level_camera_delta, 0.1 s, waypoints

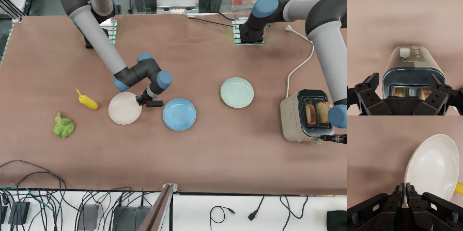R -231 972 325, -56 82 -14, -79 -58 -21, 4. L 682 819 99, 1 98 20, -100 0 5, 85. Camera 1046, -4 97 25, 100 4 0

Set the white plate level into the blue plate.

R501499500500500500496 L500501500501500500501
